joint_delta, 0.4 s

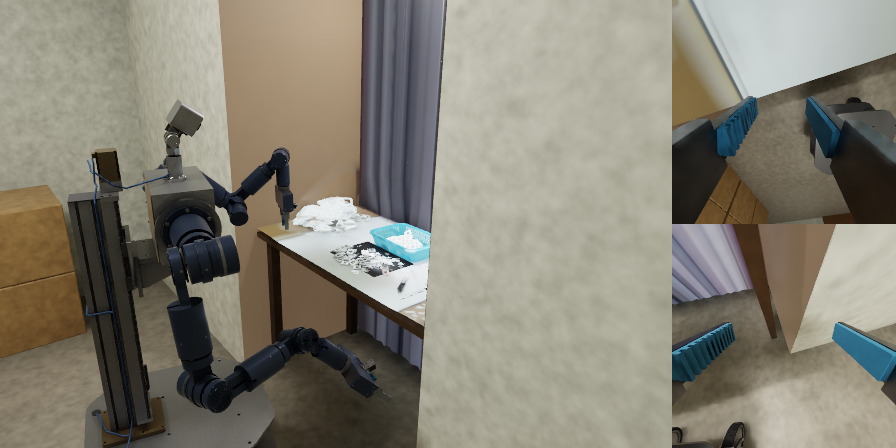R joints 95 -80 64 93 -14 -54 -144, 538 -429 -113, 71 -4 -70, -5 -100 0, 92. L joints -137 -81 108 -91 -26 132 -19, 543 454 101, 1 0 -100, -9 -100 0, 44. Torso joints 454. Base. Camera -74 -1509 851, 38 86 -34, 92 -40 0

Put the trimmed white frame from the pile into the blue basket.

L500500500500500500500499 B519497478
